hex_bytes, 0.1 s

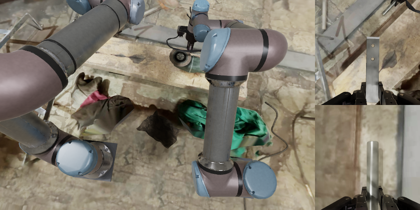R 200 998 651, -3 99 -17, 18 17 97, 23. L -167 706 580, 0 100 0, 52 0 -85, 25. Camera 1030, 1 95 31, 100 -2 0

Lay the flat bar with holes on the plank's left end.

800800800800800800FFF800800800800800800FEF
